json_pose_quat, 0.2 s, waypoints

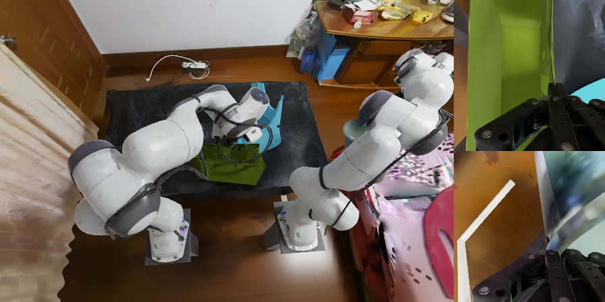R 381 -721 938, -19 38 -90, -67 62 40, 5. L 289 9 975, 5 30 -95, 99 -15 0, 2. Camera -197 42 1842, 46 -3 -89, -7 -100 0
{"right": {"position": [0.381, -0.721, 0.938], "rotation": [0.014, 0.375, -0.901, -0.218], "gripper": 0.005}, "left": {"position": [0.289, 0.009, 0.975], "rotation": [0.100, -0.750, -0.643, -0.119], "gripper": 0.002}}

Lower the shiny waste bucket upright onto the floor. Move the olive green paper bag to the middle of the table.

{"right": {"position": [0.330, -0.718, 0.917], "rotation": [0.036, 0.393, -0.889, -0.234], "gripper": 0.000}, "left": {"position": [0.278, 0.002, 0.983], "rotation": [0.093, -0.743, -0.651, -0.128], "gripper": 0.000}}
